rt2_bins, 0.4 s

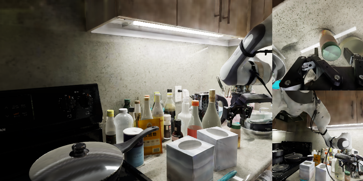R 534 -372 108, 11 -5 -99, 42 91 1, 63. Camera 140 489 396, 81 -57 -13, -58 -82 -3

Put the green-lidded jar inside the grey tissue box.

0 128 129 128 128 128 128 76
